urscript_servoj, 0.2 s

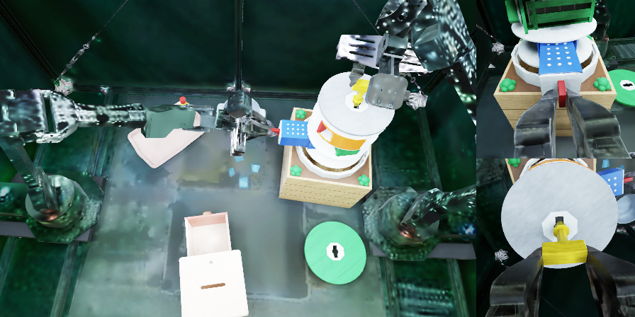R joints -38 -8 -28 2 126 -114, 157 -250 422, -1 -1 -100, 19 98 -1, 42. L joints 24 16 15 -123 27 132, 160 -94 225, -1 -97 -23, -100 1 -1, 7. Camera -232 -27 927, 41 2 -91, 5 -100 1
servoj([-0.6580, -0.1351, -0.4891, 0.0308, 2.1911, -1.9861]) # right
rq_move(84) # right
servoj([0.4252, 0.2763, 0.2586, -2.1410, 0.4742, 2.3050]) # left
rq_move(225) # left

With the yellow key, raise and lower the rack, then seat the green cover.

rq_move(255) # right
servoj([0.4244, 0.2814, 0.2507, -2.1348, 0.4744, 2.2942]) # left
rq_move(255) # left
